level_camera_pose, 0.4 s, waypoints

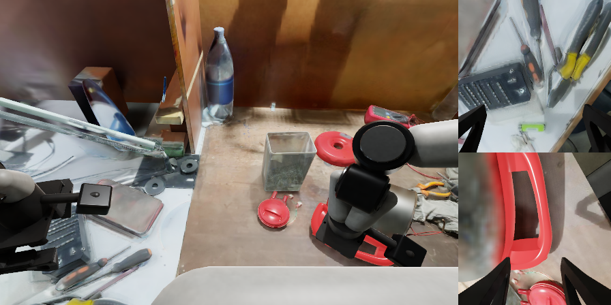R 235 448 206, 33 92 21, -57 38 -73, 47. L -288 376 161, -5 100 -1, 25 0 -97, 89. Base. Camera 557, 0 72 70, 100 0 0
R559612301533592521443538427047 L428594290495600499525500403089 B500500500

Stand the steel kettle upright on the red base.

R559614298534592521448537423046 L428594290495600499526500403090
